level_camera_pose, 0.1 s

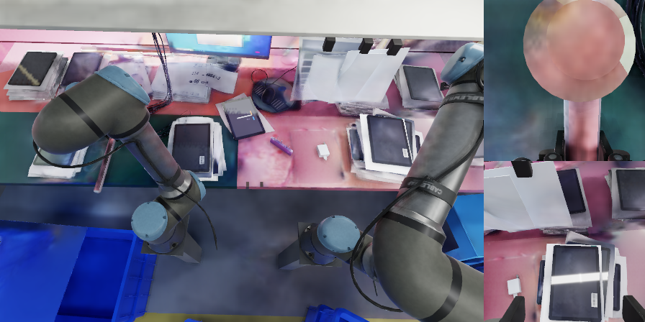R 616 506 499, 4 86 50, 100 0 -8, 88. L -581 993 628, 0 100 0, 100 0 -6, 30. Camera 1790, 2 89 46, 100 -2 0
R654626375504586550600500492088 L355748407500600500600500494030

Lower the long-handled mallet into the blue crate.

R654627375 L355746407500600500600500494000
